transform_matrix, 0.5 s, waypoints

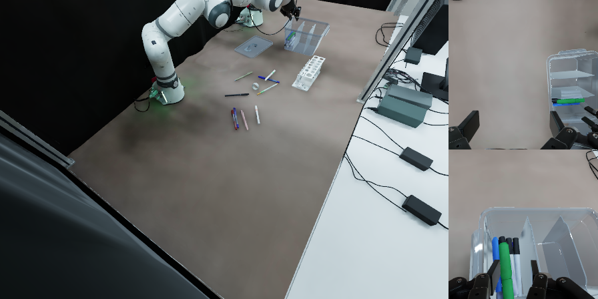R 396 316 200, 25 56 -79, 97 -13 21, 42. L 550 524 478, -1 7 -100, -7 -99 -7, 88. Camera 854 -1146 862, -34 44 -83, 83 55 -6
right matrix: -0.017 0.969 0.248 0.396 0.820 -0.128 0.558 0.316 0.572 0.213 -0.792 0.200; gripper: 0.042
left matrix: 0.997 -0.074 -0.011 0.550 -0.073 -0.995 0.070 0.524 -0.016 -0.069 -0.997 0.478; gripper: 0.088

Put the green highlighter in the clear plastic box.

right matrix: -0.014 0.969 0.249 0.348 0.821 -0.131 0.555 0.214 0.570 0.212 -0.794 0.258
